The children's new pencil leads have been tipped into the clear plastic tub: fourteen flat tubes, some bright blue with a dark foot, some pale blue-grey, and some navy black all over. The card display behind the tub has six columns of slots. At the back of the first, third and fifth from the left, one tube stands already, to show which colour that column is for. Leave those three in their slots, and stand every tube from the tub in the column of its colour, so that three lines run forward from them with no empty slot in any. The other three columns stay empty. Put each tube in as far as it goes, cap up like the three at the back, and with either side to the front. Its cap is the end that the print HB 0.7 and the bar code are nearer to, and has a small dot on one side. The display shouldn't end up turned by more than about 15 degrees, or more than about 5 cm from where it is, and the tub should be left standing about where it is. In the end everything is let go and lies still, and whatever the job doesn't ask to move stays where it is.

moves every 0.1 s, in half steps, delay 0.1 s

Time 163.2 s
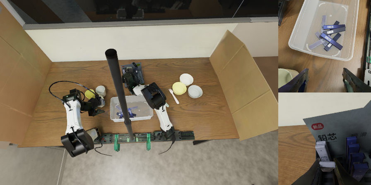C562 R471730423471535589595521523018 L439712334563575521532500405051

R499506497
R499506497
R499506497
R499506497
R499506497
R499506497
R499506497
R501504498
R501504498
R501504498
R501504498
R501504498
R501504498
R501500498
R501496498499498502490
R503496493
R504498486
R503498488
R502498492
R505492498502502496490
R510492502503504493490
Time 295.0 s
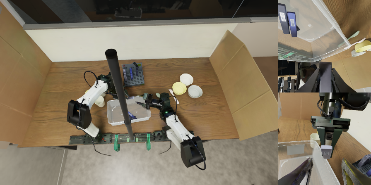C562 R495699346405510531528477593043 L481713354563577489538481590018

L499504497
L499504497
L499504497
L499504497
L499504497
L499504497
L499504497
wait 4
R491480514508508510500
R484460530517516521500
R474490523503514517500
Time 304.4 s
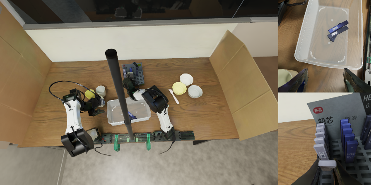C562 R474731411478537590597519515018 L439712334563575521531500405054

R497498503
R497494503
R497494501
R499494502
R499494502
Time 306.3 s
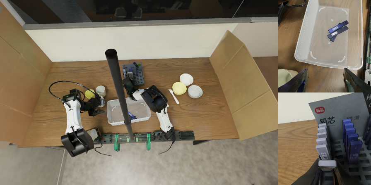C562 R473732412478536590597521516018 L439712334563575521532500405054

R503512499
R502512496
R502510496
R503510497
R503510497
R503510497
R503510497
R503510497
R503510497
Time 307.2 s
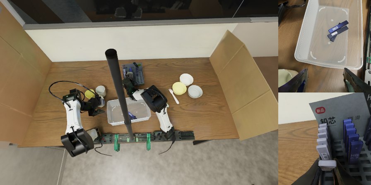C562 R473732412477536591596521516018 L439712334563575521532500405054

R503508497
R503508497
R503508497
R503508499
R503508499
R503508499
R503508499
R503506499
R503508499
R503506499
R503506499
R501506498
R501506498
R503506499
R503504499
R501504498
R501504498
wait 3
R501500498
R501498498496500498490
R501498494
R501498487
R501498487
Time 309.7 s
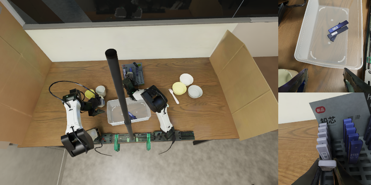C562 R473732412477536590596521516018 L439712334563575521531500405054

R501500487
R504496495502504496490
R509494500503506493490
R515492500506508487490
R519490502506508483490
R523492502507508479490
R523492502508508477490
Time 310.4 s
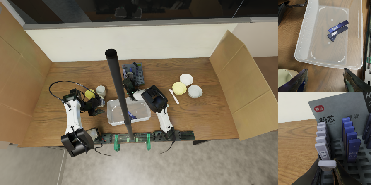C562 R473732411478537590597520516018 L439712334563575521531500405054

R513498500505502480490
R503496499504498486490
R502494501504500491490
R504494502503502493490
R504494502503502493490
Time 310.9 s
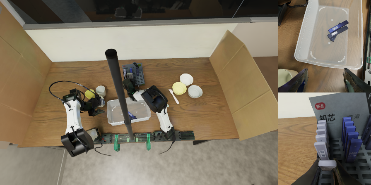C562 R474733411478538590597514518018 L439712334563575521532500405054

R504494502503504495490
R504494502503504495490
R504492502503504495490
R504494502503504495490
R504492502504504495490
R505492503503504497490
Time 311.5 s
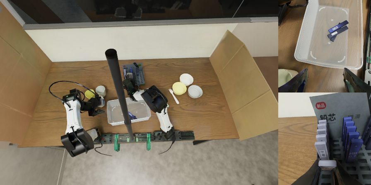C562 R474733410478538590597513518018 L439712334563575521531500405054

R505492503
R503492503
R503492503
R503492503
R503494503
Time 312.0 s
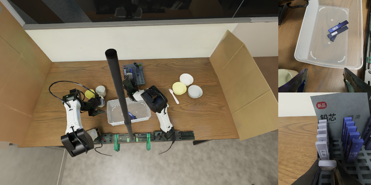C562 R474733410480538590598511518018 L439712334563575521532500405054

R503494503
R501494503
R501496503
R504506502497500497490
R504518500493498492490
R499516506485496489490
R496516509481494484490
R495518511477494483490
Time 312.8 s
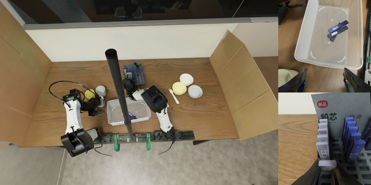C562 R474733411481540590598508517018 L439712334563575521532500405054

R495518511476496485490
R491514514481498489490
R483504518486498496490
R481500518494498504490
R483500517498498508490
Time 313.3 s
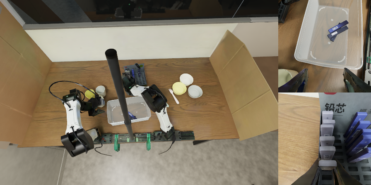C562 R475737411488557581598495517018 L439712334563575521532500405054

R484498515500498509490
R483496517502498510490
R484496515502498510490
R483496512500498509490
R483496512499498511490
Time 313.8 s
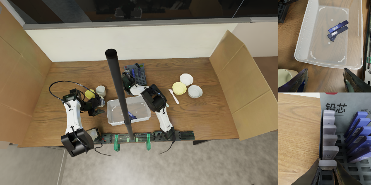C562 R474737412490558581598495517018 L439712334563575521532500405054

R483496512501498512490
R483496512501496512490
R486496511500496509490
R485496508500496509490
R486496507500496509490
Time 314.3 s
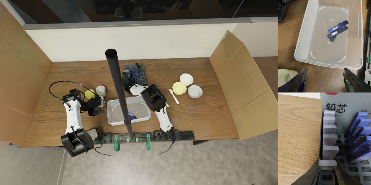C562 R474737413490557581599495516018 L439712334563575521532500405054

R488498503498496508490
R490496502499498506490
R491496500
R492496498
R492496498
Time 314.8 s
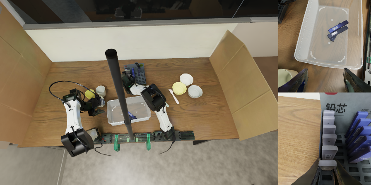C562 R474737414488557581599497516018 L439712334563575521532500405054

R492496498
R493496497
R495496497
R495496497
R495498497
R495498497
R496498498
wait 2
R494504499
R487510499498498499490
R482510496
R478510494
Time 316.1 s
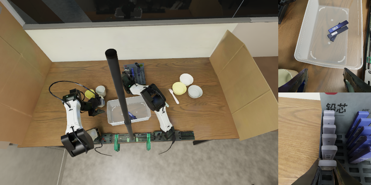C562 R473737414487557581599499516018 L439712334563575521532500405054

R477510492
R476510489
R475510488
R474510486
R478502485
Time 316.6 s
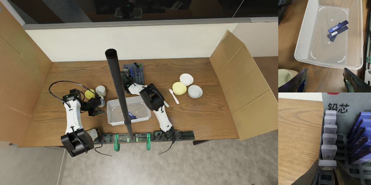C562 R469737415487556581599499517018 L439712334563575521532500405054

R484496486499498497490
R490496489501500498516
R492498490502500496516
R493496490502500496512
R500494496
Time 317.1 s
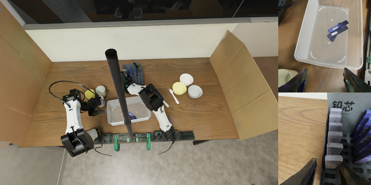C562 R466738414484558580598501519033 L439712334563575521532500405054

R507492499503504495500
R507492499503504495500
R511482490501504494500
R516472479499506493500
R502442468503498499500
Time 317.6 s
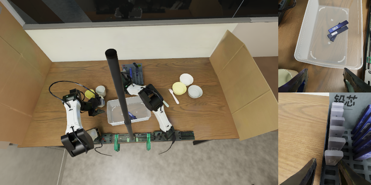C562 R467740412486560579598498519033 L439712334563575521532500405054

R485406462507490508500
R505384474509482518500
R532386488508476521500
R564406499508470521500
R591420509509468519500
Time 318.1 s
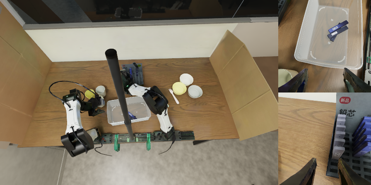C562 R466727407475558578596505527033 L439712334563575521532500405054

R602426499511462518500 L503514512501518516500
R597424485514456517500 L507528523503538532500
R595418467522452515500 L534538536504564544495
R596416454529450513500 L554536545509578548495
R596418432537446511500 L583542549515584549492
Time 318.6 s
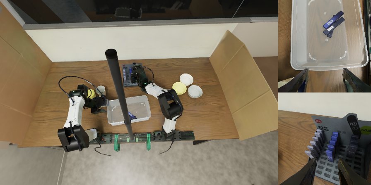C562 R489714409455547576589515543033 L444718337556583505506502400051

R596422417542446509500 L600542551523586546492
R593430393549446503500 L613554541525576536492
R588438377554446498500 L616562534527568528494
R580456370550454492500 L590576511519550520500
R573472371546462491500 L565582497511536514500
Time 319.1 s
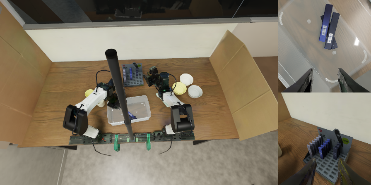C562 R513699396435522573575506566033 L468731344533594490449509415038

R557492392535474490500 L522578481500518513500
R547504414524484491500 L493574464489510515500
R522508444514490493500 L488544474493504510500
R510504465511492494500 L498522490
R502502477509494495500 L504508500
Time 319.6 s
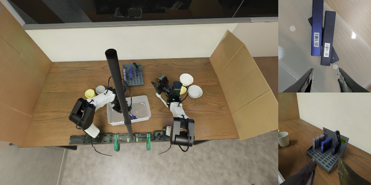C562 R524697381428512569568492573033 L471743340525595485440503420037

R504502482506498496500 L504506500
R505502485505498498500 L505506498
R505502485505500498500 L505506498
R503502488 L503504499
R502500492
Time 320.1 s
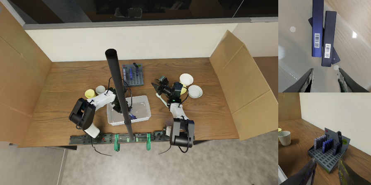C562 R524697380427511568567491574033 L471744340525596485439504421037

hold
hold
hold
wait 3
L506510501504500500500
L512518503510500502500
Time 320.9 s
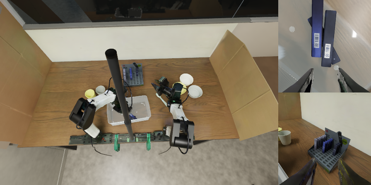C562 R524697379427510568567489574033 L472744340525596486438505421037

L506522501507500503500
L500520500
L494520499498496504500
L495518497498496504500
L494516495496496505500
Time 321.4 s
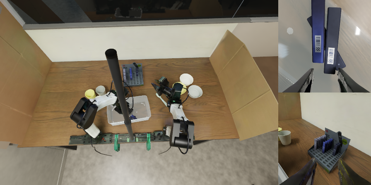C562 R525697379427510568567489574033 L473749340524597489437507423037

L493512492496496505500
L496508494
L497502497
hold
hold
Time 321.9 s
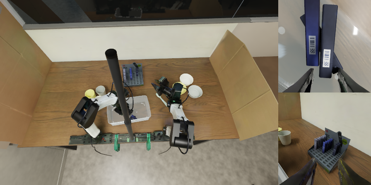C562 R525697379427510568567489574033 L472751339522597488437504422037

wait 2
L499500502500498500495
L500500500500498500495
L500500500500500500492
L500500500500500500492
L500500500500500500492
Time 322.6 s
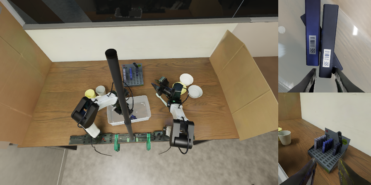C562 R525697379427510568567489574033 L472751339522597488438504422028

L500500500500500500492
L500500500500500500492
L500500500500500500492
L500500500500500500492
L500500500500500500495
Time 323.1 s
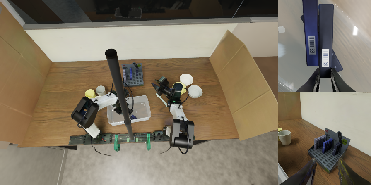C562 R525697379427510568567489574033 L472751339522597488438504422018

L500500500500500500495
L500500500500500500506
hold
L500494500
L500488500
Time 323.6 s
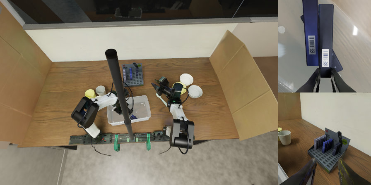C562 R525697379427510568567489574033 L472751339522597488438504422018

L499478502
L501470503
L512462521504468502500
L525456545508438502500
L547458555511412501500
L559466554509398500500
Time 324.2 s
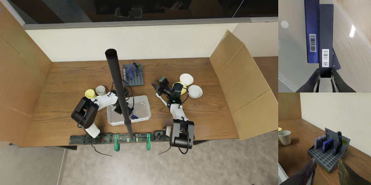C562 R525697379427510568567489574033 L472750339520597487447500415018

L571470551510390493500
L574472550507386490500
L566482537503406488500
L561492530501426487500
L542506519500452491500
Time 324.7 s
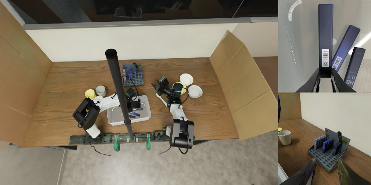C562 R525697379427510568567489574033 L485747346524597508508506400018

L527514513500472496500
L513518510501484498500
L504520506500492500500
L496520498
L492520494498498504500
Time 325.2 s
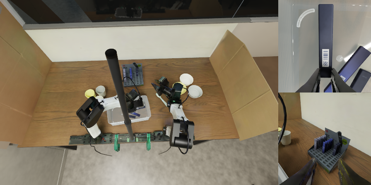C562 R525697379427510568567489574033 L490750348526596511523505403018

L495514497
L497508501
hold
hold
L501502503501500503523
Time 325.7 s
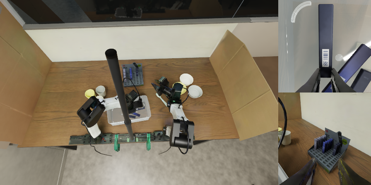C562 R525697379427510568567489574033 L489753347525596510524504403018

L501500503501500503523
L501500503502500501512
L503496503
L501496503
L501496503
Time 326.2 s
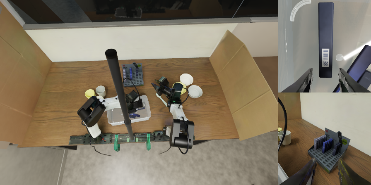C562 R525697379427510568567489574033 L489753347524597510524504403040

L504486502
L504476502
L538458509501500474500
L576440522504502449500
L570438519505502447505
L537450502498502462505
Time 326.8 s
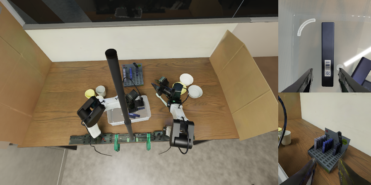C562 R525697379427510568567489574033 L495750349535593513524505403041

L508470493494500480500
L498482495494498489500
L499484497495500491500
L498486499497500492500
L497484501499498493500
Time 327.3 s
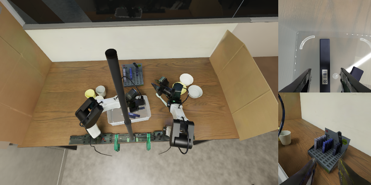C562 R525697379427510568567489574033 L498747349544589511523501403044

L497486501499498493500
L497488501499500493500
L498492499
hold
hold
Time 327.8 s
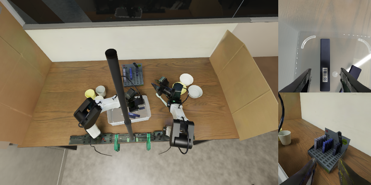C562 R525697379427510568567489574033 L498745349547588511524499403044

hold
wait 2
L496510505503500508500
L491522509505502518500
L497524512506502516500
L507526514505504513500
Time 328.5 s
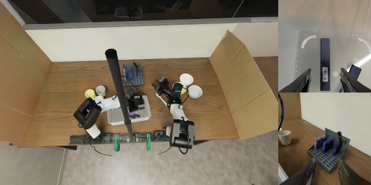C562 R525697379427510568567489574033 L497746349546588511524500403044

L509526513502502510500
L512524512504502506500
L511524510504502506500
L506528505501502507500
L499532497498502510500
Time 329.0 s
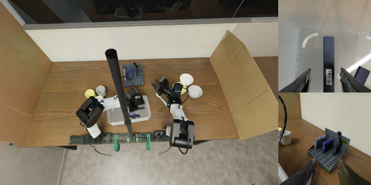C562 R525697379427510568567489574033 L497749350544589512524501403044

L498532495498502510500
L498526495498502508500
L498524495498502508500
L498524495498502508500
L498524495498502508500
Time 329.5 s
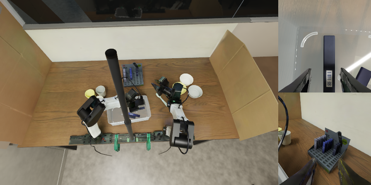C562 R525697379427510568567489574033 L497750350543590511524501403044

L498524495498502508500
L498524495498502508500
L498518495499502506495
L501508498500502504495
L500504500501502503492
L502502501501502503492
